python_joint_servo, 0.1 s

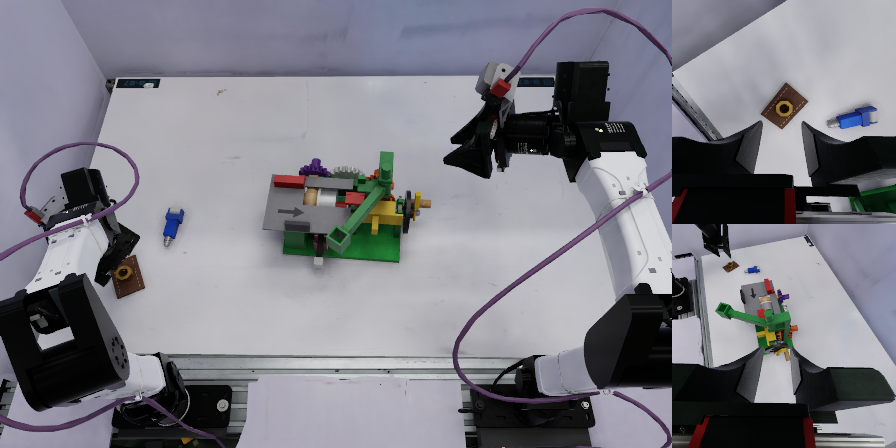R joints 0 81 78 -40 -61 -40, 343 -165 298, 33 88 -34, 94 -35 0, 38. L joints 21 79 47 -34 -20 -39, 251 448 73, 21 45 -87, 90 -44 -1, 57. Camera -155 3 955, 48 2 -88, 0 -100 -2
right.servo_j([0.006, 1.422, 1.365, -0.699, -1.072, -0.705])
right.gripper.move(0.038)
left.servo_j([0.365, 1.386, 0.821, -0.601, -0.350, -0.682])
left.gripper.move(0.057)

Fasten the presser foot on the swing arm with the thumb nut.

right.gripper.move(0.039)
left.servo_j([0.378, 1.386, 0.804, -0.574, -0.301, -0.597])
